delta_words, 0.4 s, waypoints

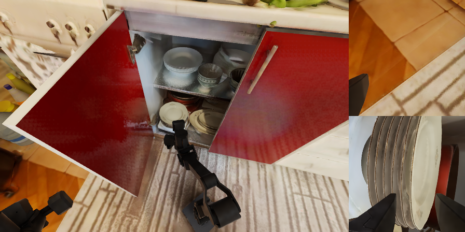R 15 706 428, -17 36 92, -6 -93 35, 29. L -445 571 42, -45 65 61, 80 0 60, 86. Camera 856, 0 81 58, 100 0 0

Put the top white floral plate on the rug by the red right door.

R left 3 up 3 away 29 tipaway 1 cw 1 open 1 L tipaway 0
